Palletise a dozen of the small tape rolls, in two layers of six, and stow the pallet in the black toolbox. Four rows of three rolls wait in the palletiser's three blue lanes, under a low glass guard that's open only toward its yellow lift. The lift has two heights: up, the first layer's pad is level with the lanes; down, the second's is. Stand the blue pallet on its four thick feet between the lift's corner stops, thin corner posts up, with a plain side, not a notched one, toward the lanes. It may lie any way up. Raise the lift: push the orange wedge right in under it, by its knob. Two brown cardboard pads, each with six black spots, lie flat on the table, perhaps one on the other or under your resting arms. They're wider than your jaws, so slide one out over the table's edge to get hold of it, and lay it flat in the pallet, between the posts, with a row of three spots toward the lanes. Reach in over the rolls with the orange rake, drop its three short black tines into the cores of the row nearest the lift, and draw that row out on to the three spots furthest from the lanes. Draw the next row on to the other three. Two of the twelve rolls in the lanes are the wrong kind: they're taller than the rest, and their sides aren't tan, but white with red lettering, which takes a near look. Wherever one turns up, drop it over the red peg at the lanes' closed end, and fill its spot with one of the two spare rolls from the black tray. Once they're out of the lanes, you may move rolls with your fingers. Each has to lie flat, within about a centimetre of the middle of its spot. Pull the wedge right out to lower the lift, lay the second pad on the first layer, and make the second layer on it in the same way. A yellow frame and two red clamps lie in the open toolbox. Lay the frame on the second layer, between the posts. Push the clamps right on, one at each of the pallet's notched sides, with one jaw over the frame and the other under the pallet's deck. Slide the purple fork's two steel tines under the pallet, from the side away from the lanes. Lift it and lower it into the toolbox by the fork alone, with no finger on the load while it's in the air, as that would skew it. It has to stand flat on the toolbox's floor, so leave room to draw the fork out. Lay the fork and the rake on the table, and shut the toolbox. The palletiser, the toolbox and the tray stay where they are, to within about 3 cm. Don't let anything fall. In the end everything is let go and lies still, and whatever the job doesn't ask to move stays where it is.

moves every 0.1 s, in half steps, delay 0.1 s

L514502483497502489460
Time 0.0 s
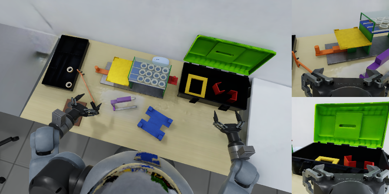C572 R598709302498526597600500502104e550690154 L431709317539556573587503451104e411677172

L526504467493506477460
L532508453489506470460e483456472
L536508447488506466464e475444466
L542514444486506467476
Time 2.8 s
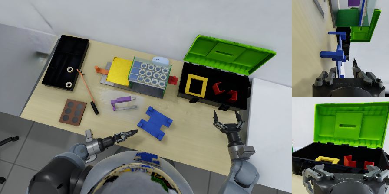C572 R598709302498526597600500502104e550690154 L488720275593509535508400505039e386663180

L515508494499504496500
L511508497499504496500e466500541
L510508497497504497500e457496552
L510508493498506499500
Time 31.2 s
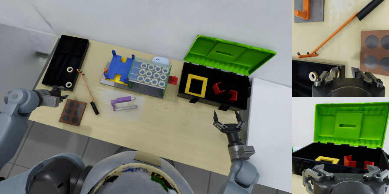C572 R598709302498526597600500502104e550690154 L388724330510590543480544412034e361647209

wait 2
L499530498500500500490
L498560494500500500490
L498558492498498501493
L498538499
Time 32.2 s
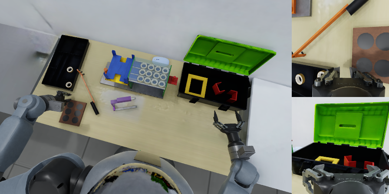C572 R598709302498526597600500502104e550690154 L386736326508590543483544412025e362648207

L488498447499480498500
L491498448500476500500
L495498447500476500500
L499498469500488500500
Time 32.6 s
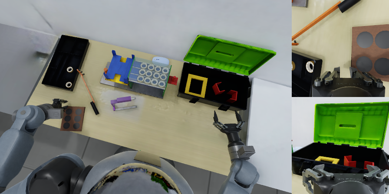C572 R598709302498526597600500502104e550690154 L383736316501590544498544410025e367649196

L501498475500488500500
L499498469500484500500
L502500466499486498500
L503500482500494500500
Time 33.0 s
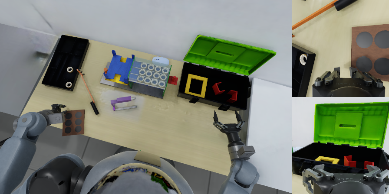C572 R598709302498526597600500502104e550690154 L382736308496590544509544411024e372650188

L502498485500494500500
L501498483500492500500
L502500485500492500500
L503500489500494500500
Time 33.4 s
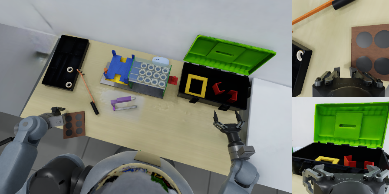C572 R598709302498526597600500502104e550690154 L382736306494590543513544411024e374649185

L504500486500494500500
L502500487
L505500488499496498500
L503498491499494498500
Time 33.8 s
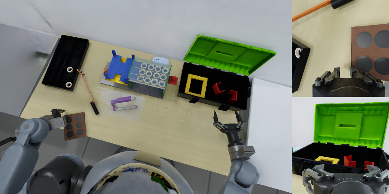C572 R598709302498526597600500502104e550690154 L382736303492590543516544412024e376649183

L502498493
hold
hold
hold
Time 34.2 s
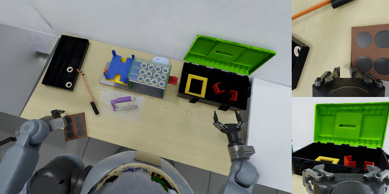C572 R598709302498526597600500502104e550690154 L382736302492590543518544412024e377649181

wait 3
L500498500
L500494500
L503494491
L505494482500496500500
L504496478500492500500
L504498478500490500500
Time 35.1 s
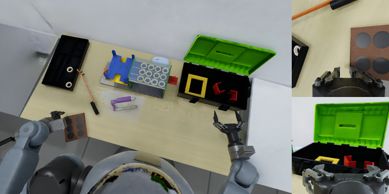C572 R598709302498526597600500502104e550690154 L383735299491590543521544412024e378649179

L503500480501490502500
L503500489
L506500492500496500500e517516489
L503500491e521520487
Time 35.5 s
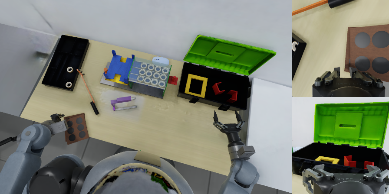C572 R598709302498526597600500502104e550690154 L383735296488590542525544414024e381649176

L506500492501494498500
L503500491500494500500
L503500491500494500500
L505500494
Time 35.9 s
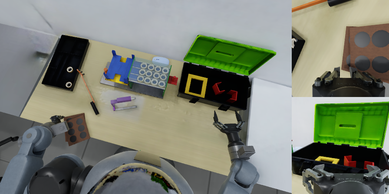C572 R598709302498526597600500502104e550690154 L383735294486590541529544415024e384651174

L503502497e515516494
Le513516496
L503500503
hold
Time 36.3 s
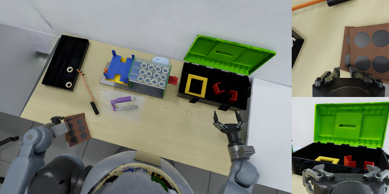C572 R598709302498526597600500502104e550690154 L384735293486590541530543415024e386653172

hold
L499480504
L498460507502502501500
L497460489514512511500
L500474465520522517500
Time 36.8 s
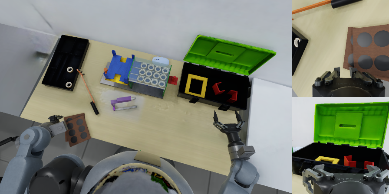C572 R598709302498526597600500502104e550690154 L383729293485587546525549416024e390649168

L512492448519526513500
L521498450517530509500
L527504450516530504500
L529508452515532502500e511390482
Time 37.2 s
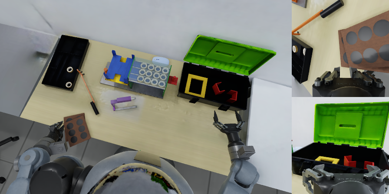C572 R598709302498526597600500502104e550690154 L386727286489579560505561421024e403636156

L533506450516530497500e487386498
L537510443512530492500
L535504444519526488500
L531500445523520485500e499456502
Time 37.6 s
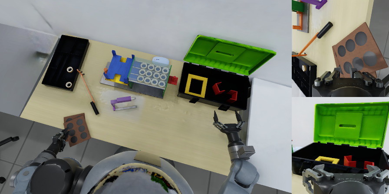C572 R598709302498526597600500502104e550690154 L395726277507569572490572432024e405618154

L524502441525510484500e492466507
L524500441528508483500
L516502441531500485500
L507502448532494488500e496522499
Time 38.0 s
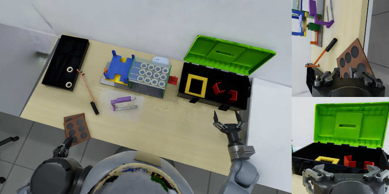C572 R598709302498526597600500502104e550690154 L402724267522549584493587451024e406615153

L507508454533490490500e483530505
L508514456531490493500
L508526464534488496500
L508534471535486498500e494592508
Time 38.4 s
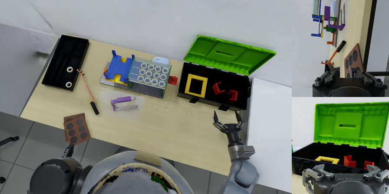C572 R598709302498526597600500502104e550690154 L404723259518524595501597475024e407623153

L509542483525490499500e471576521
L514544492513498502500
L510534499509500503500
L508524500507498502500e477534520
